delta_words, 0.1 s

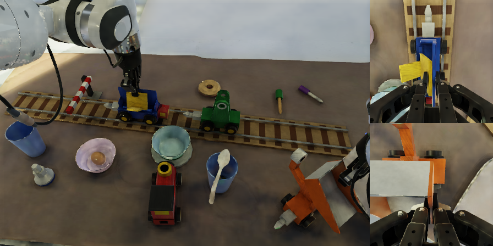R 357 557 278, -4 100 3, 83 2 56, 5. L -174 581 611, -1 100 -3, 18 3 98, 16. Camera 705, -2 77 63, 100 3 0

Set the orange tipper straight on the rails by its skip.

R left 8 up 54 away 8 tipaway 2 close 5 L right 0 tipaway 0 close 16
